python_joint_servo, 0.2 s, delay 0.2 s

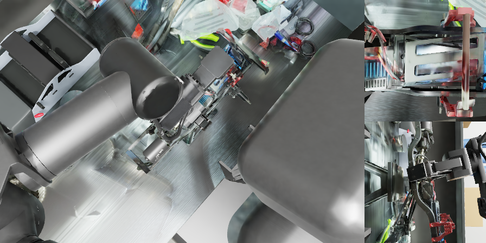R joints 32 -21 54 -86 23 -40 -70, 129 -52 100, 100 2 0, 2 -100 0, 106. L joints 98 160 80 -118 97 70 24, 243 -36 141, -1 -22 -98, -100 3 0, 76. Camera 138 107 898, 13 -14 -98, -74 -67 0
right.servo_j([0.552, -0.368, 0.947, -1.494, 0.409, -0.703, -1.218])
right.gripper.move(0.106)
left.servo_j([1.708, 2.793, 1.401, -2.055, 1.697, 1.213, 0.421])
left.gripper.move(0.076)

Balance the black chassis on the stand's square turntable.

left.servo_j([1.688, 2.842, 1.369, -2.014, 1.721, 1.188, 0.437])
left.gripper.move(0.035)
